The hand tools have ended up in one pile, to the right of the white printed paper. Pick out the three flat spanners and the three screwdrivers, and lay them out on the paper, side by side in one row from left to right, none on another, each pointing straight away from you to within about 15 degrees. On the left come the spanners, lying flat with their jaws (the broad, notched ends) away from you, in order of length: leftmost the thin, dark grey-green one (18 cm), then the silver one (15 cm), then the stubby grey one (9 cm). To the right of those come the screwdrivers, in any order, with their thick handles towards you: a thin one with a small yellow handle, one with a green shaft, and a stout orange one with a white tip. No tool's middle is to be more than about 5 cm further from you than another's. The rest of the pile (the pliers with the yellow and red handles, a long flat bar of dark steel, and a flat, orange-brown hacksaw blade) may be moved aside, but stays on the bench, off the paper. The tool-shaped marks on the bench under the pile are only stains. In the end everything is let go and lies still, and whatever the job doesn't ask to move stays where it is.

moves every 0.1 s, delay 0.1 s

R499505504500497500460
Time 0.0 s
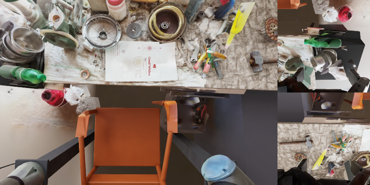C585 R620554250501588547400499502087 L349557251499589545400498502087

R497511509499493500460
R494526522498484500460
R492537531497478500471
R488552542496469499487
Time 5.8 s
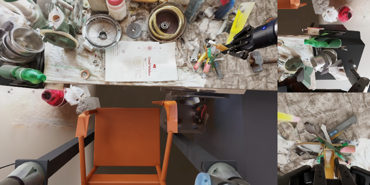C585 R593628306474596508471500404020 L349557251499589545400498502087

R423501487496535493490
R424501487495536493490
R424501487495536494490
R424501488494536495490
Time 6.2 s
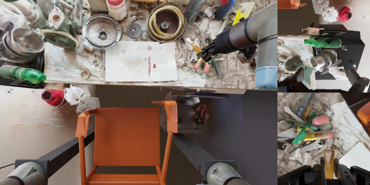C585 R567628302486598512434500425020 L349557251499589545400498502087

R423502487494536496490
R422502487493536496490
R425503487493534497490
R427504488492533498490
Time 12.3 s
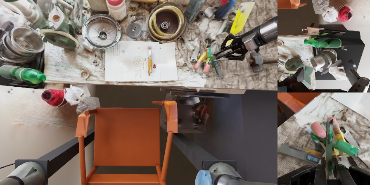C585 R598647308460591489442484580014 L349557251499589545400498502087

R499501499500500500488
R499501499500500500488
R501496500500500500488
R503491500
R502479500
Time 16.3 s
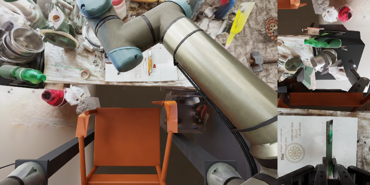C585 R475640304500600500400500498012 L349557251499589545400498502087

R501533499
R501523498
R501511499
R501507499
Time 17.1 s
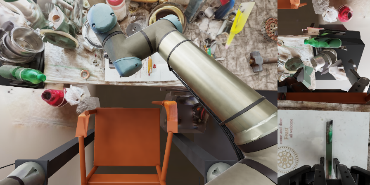C585 R475654303500600500400500498021 L349557251499589545400498502087

hold
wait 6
R500492500
R500484500
R500461500
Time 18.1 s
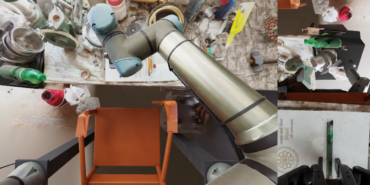C585 R475653303500600500400500498027 L349557251499589545400498502087

R500444500
R512436501501500500515
R524440502502499500515
R550461504503498500514
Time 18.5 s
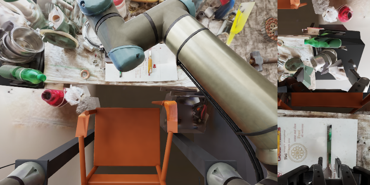C585 R477635303500600500400500498034 L349557251499589545400498502087

R566479504504498500500
R580495505504498500500
R580496506505497500500
R582499506504497500500
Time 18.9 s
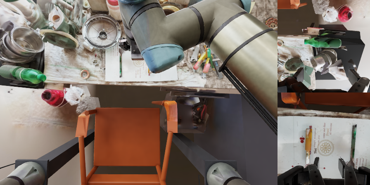C585 R501627305500600505400500495042 L349557251499589545400498502087

R581499505505497500500
R582499505504497500500
R582499505505497501500
R582499505504497501500
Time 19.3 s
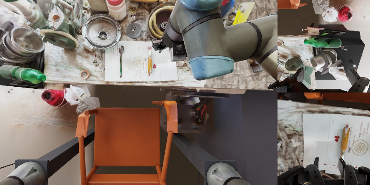C585 R531627306499599511400500491042 L349557251499589545400498502087

R581500505505497501500
R581499505505497500500
R581500505505497500500
R575499505504498501500
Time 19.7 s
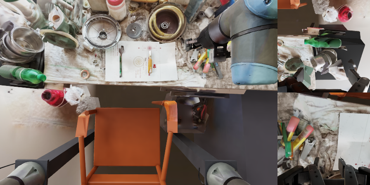C585 R562627308498599517401500487042 L349557251499589545400498502087

R569500505503498501500
R549500503
R533500502502499500500
R512500501
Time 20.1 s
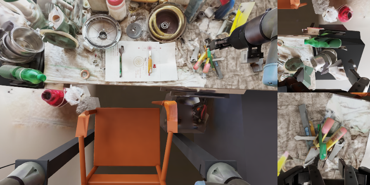C585 R584627309497598520401500485042 L349557251499589545400498502087

R506500500
hold
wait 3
R499506501
R499512502
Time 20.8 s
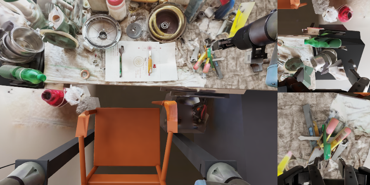C585 R587627309497598521401500485042 L349557251499589545400498502087

R499528504
R498538506499501500500
R498541506
R498536506
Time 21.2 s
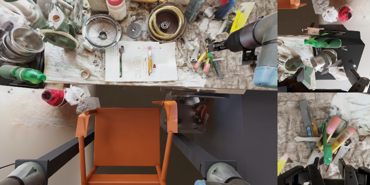C585 R586636311497598521401500486042 L349557251499589545400498502087

R499525504
R499517503
R500508501
R500505500
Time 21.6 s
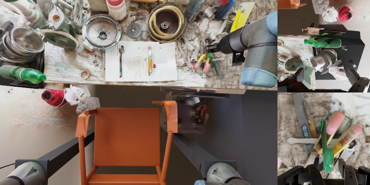C585 R586644313497598521401500486042 L349557251499589545400498502087

R500503500500500500460
R499502500500500500460
R500502500500500500460
R500501499500500500476
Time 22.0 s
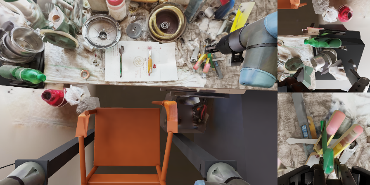C585 R586645313497598521401500486023 L349557251499589545400498502087

R500501499500500500478
R500501499500500500478
R500496498499500500478
R500492498
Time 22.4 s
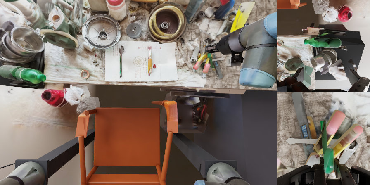C585 R586645313497598522401500486022 L349557251499589545400498502087

R500484499
R500478502
R500478502
R500482502
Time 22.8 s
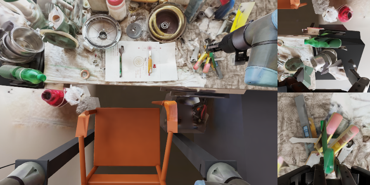C585 R586640312497598521401500486022 L349557251499589545400498502087

R500490502
R500495502
R500498501
hold
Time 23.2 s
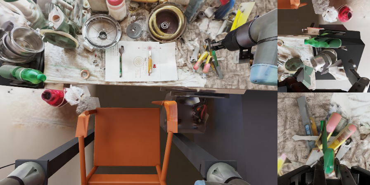C585 R586637312497598521401500486022 L349557251499589545400498502087

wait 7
R496500499500495500490
R492500498500490500490
R482500494500476500490
R475501491499466500490
R464501487498452499490
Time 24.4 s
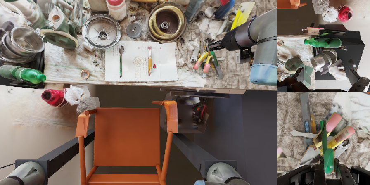C585 R582636311493598520405500467022 L349557251499589545400498502087

R459501486498445499490
R455500485499439498490
R456502484499438498490
R456502484499438498490
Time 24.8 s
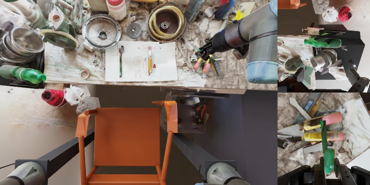C585 R567636306484598510449500414022 L349557251499589545400498502087

R456502484499438498490
R456502485499438498490
R456502485500438498490
R457502485501439498490
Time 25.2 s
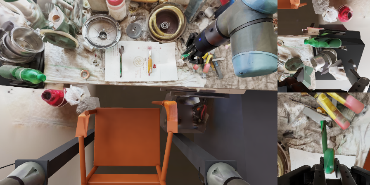C585 R551636301485599496526500404022 L349557251499589545400498502087

R456502484501439498490
R458503485501440498490
R459504486501442499490
R469517489501455500490
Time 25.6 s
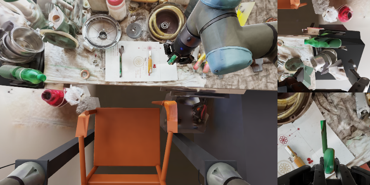C585 R537636296493599489582500442022 L349557251499589545400498502087

R476530492501466500490
R488539496500482500490
R494541497500491499490
R500531498
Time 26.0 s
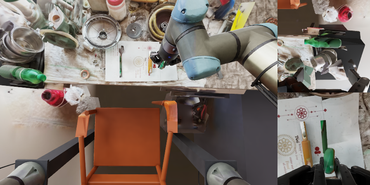C585 R527645293498599489599500487022 L349557251499589545400498502087

R501522498
R501510498
R501507499
R500504499499500500515
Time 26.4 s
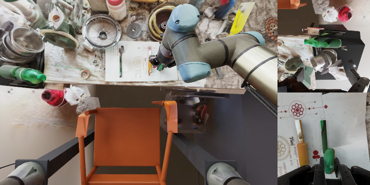C585 R527652293499599489599500488022 L349557251499589545400498502087

R500504499499500500515
R500503499499500500515
R501502500500500500508
hold
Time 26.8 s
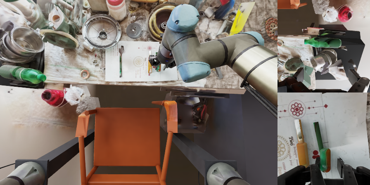C585 R527652293499599488599500488037 L349557251499589545400498502087

hold
R501502499
R501502499
hold
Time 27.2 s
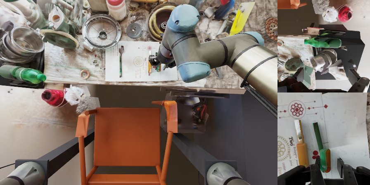C585 R527653293499599489599500488037 L349557251499589545400498502087

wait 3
R500492500
R500483500
R504461501500501500500
R508445503501502500500
R530448509502506500540
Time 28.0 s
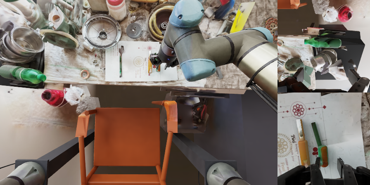C585 R528645293499599488599499488037 L349557251499589545400498502087

R549462513503509500540
R570482517504513500540
R576492517505514499529
R582498519505515499516
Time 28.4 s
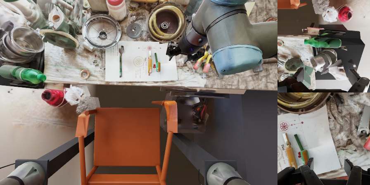C585 R547633297498600492597500476071 L349557251499589545400498502087

R582498519505514498500
R576498518504513499500
R570498516504512498500
R549498511503509499500
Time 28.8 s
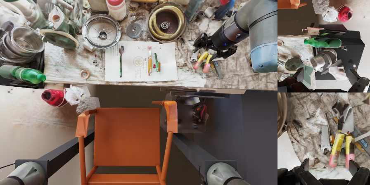C585 R576633304499600498591500459081 L349557251499589545400498502087

R533498507502506499500
R513498503
R506498502
R500498501
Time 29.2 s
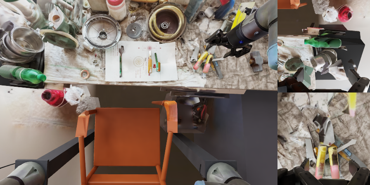C585 R587633306500600499588500452081 L349557251499589545400498502087

R500498501
R500498501
R500498501
hold
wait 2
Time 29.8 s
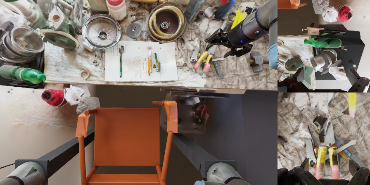C585 R587633306500600500588500452081 L349557251499589545400498502087

hold
R499507500
R499513500
R500530499
R500541498
R500544498
R500538499
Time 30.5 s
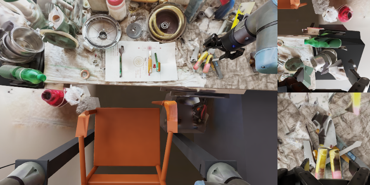C585 R587642306500600500588500452081 L349557251499589545400498502087

R500527499
R500519499
R500510498
R500506498
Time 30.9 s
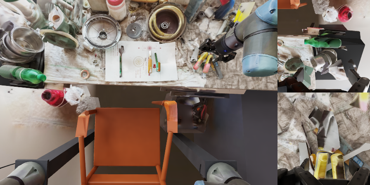C585 R587650307500600500588500452081 L349557251499589545400498502087

R500503498500500500460
R500503499500500500460
R500503499500500500460
R500502499499500500460
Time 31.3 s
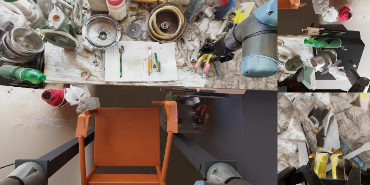C585 R587652306500600501588500452062 L349557251499589545400498502087

R500502499499500500460
R500502499499500500460
R500496499500500500460
R500491499
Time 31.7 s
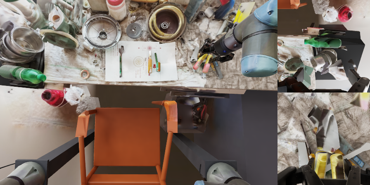C585 R587652306500600500588500452061 L349557251499589545400498502087

R500477500
R500467501
R500468501
R500477500
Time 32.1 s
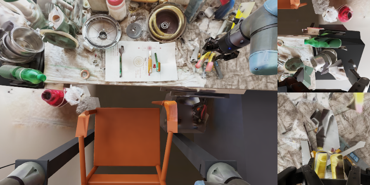C585 R587643306500600500588500452061 L349557251499589545400498502087

R500489500
R500495500
hold
hold
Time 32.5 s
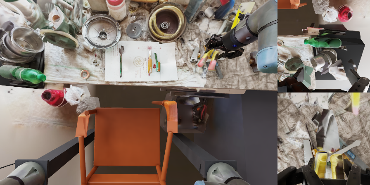C585 R587639306500600500588500452061 L349557251499589545400498502087

R508499500
R516499500
R538500500
R553501499499500501490
R571501499
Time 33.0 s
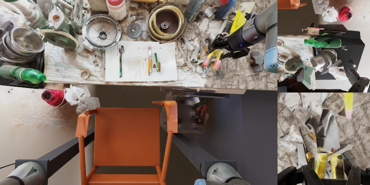C585 R596639306500600500588500452061 L349557251499589545400498502087

R576500499498500501490
R571509500
R561519500498500501490
R537532500
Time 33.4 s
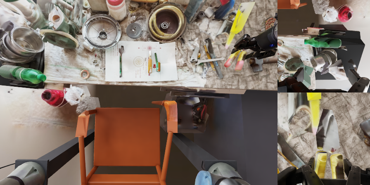C585 R622640306499600498588500452061 L349557251499589545400498502087

R521537500
R505531500
R502522499
R499510499
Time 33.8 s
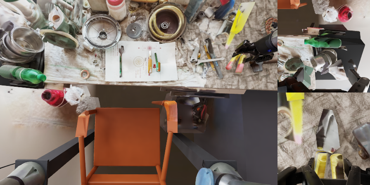C585 R630651306499600498588500452061 L349557251499589545400498502087

R499506499
R499503499499500500515
R499502499499500500515
R499502499499500500515
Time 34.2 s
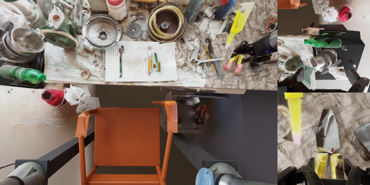C585 R629653306499600498588500452063 L349557251499589545400498502087

R500501499500500500510
hold
hold
hold
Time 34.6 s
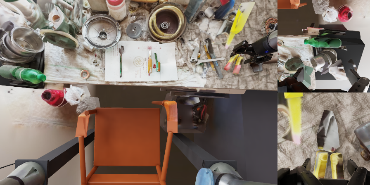C585 R629653306499600497588500452075 L349557251499589545400498502087

hold
R500494500
R500488500
R497470500500501500500
R495457500500503500500
R481456500502512499460
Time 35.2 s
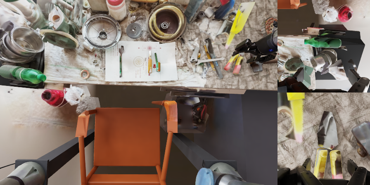C585 R629647305499600497587500452075 L349557251499589545400498502087

R470464500503520498460
R450481498505533496460
R440491497505540495477
R432500496505544494493
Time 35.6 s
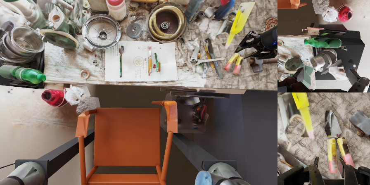C585 R616635305502600501569500428038 L349557251499589545400498502087

R434500496504544493500
R443500496503537493500
R453500497502531494500
R470501499501520497500
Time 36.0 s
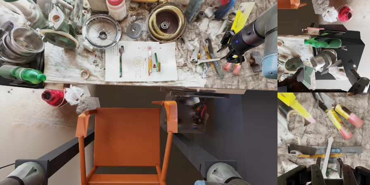C585 R594635304512599503524500403034 L349557251499589545400498502087

R480501499500514498500
R492501500500506499500
R496501500
hold
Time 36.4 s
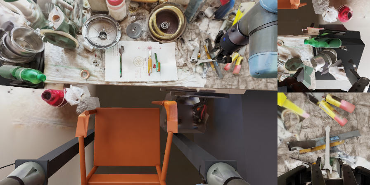C585 R587635304515599502508500400034 L349557251499589545400498502087

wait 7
R499507500
R498514500
R498529500
R498538500
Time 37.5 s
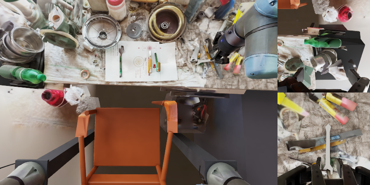C585 R586638304515599502508500400034 L349557251499589545400498502087

R501540500
R502536500
R503524500
R503516500
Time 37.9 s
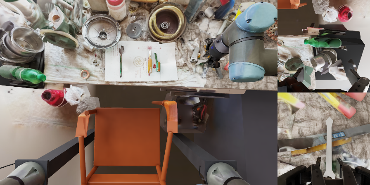C585 R586652304515599502508500400034 L349557251499589545400498502087

R502506500
R501503500
R500500500499500501465
R501500500499500501465
